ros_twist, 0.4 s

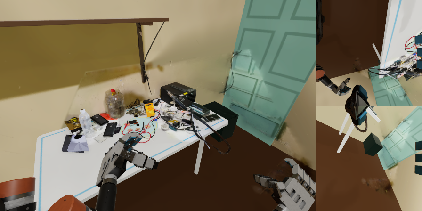R 565 -517 -8, 70 10 -70, -11 99 3, 141, tips -102 -34 150, -164 -201 127, -135 -219 125, -105 -237 123. L 512 52 178, 13 -72 -68, 76 51 -40, 145, tips -104 36 147, -157 205 127, -128 223 125, -95 235 126. Base. Camera 124 -1 655, 86 1 -51, 0 -100 -1

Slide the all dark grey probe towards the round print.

right_twist: {linear: {x: 0.000, y: 0.000, z: 0.000}, angular: {x: 0.00, y: 0.00, z: 0.00}}
right_gripper: {position: 0.142}
right_thumb: {thumb_x: 0.000, thumb_y: 0.000, thumb_z: 0.000}
right_index: {index_x: 0.000, index_y: 0.000, index_z: 0.000}
right_middle: {middle_x: 0.000, middle_y: 0.000, middle_z: 0.000}
right_ring: {ring_x: 0.000, ring_y: 0.000, ring_z: 0.000}
left_twist: {linear: {x: 0.000, y: 0.000, z: 0.000}, angular: {x: 0.00, y: 0.00, z: 0.00}}
left_gripper: {position: 0.144}
left_thumb: {thumb_x: 0.000, thumb_y: 0.000, thumb_z: 0.000}
left_index: {index_x: 0.000, index_y: 0.000, index_z: 0.000}
left_middle: {middle_x: 0.000, middle_y: 0.000, middle_z: 0.000}
left_ring: {ring_x: 0.000, ring_y: 0.000, ring_z: 0.000}
cmd_vel: {linear: {x: 0.048, y: -0.019}, angular: {z: 0.000}}
